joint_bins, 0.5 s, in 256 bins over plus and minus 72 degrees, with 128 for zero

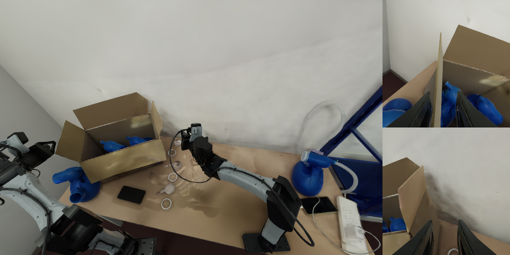R joints 46 100 78 19 22 17, 422 40 341, 91 41 -4, 38 -88 -27, 30. L joints 59 92 105 -43 45 -3, 322 611 408, 92 16 -35, 31 -86 40, 30. Camera -69 9 880, 69 0 -72, -4 -100 -3

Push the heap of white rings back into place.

128 128 128 128 128 128 77 128 128 127 128 129 128 78
